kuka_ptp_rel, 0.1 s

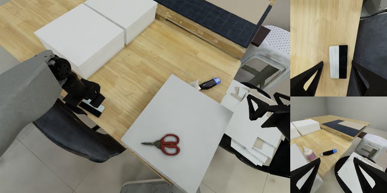R joints 31 -4 -3 125 -5 -25 1, 444 -253 175, 93 0 -36, 1 -100 0, 89. L joints 26 49 -46 -79 -22 -18 77, 513 319 14, -17 -25 -95, -83 56 0, 79. Camera 277 169 578, 42 -10 -90, -8 -99 8

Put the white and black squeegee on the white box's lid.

L: PTP_REL {A1 0.00, A2 -0.05, A3 0.00, A4 0.08, A5 0.02, A6 -0.09, A7 0.07}
L: GRIP(36.8)
